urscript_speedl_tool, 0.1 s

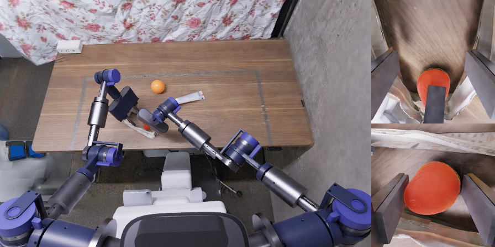R -223 1205 590, -30 90 31, 79 42 -45, 42. L -286 1198 622, 37 91 -21, 50 0 87, 54. Camera 1239, -2 90 44, 100 2 0

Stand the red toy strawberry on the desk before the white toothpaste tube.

speedl(in_tool([0.006, -0.015, -0.036, 0.00, 0.00, 0.00]), a=5) # right
rq_move(155) # right
speedl(in_tool([0.000, 0.000, 0.000, 0.00, 0.00, 0.00]), a=5) # left
rq_move(103) # left
